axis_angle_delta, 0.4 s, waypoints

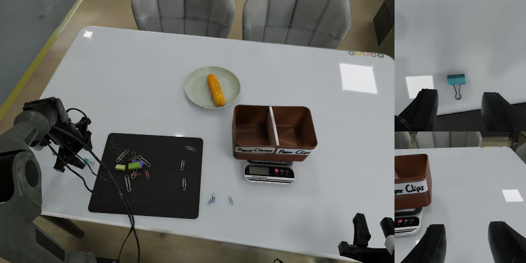R 191 -289 177, 95 0 -32, 1 -100 3, 36. L 288 415 45, 3 1 -100, 99 -11 2, 36. Camera 4 35 733, 52 9 -85, 18 -98 0

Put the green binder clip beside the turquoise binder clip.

right position: 0.0 0.0 0.0; rotation: -0.34 -0.14 -0.93 0.6; gripper: 3.6
left position: 1.1 -5.9 2.0; rotation: 0.00 0.01 -1.00 38.8; gripper: 3.7
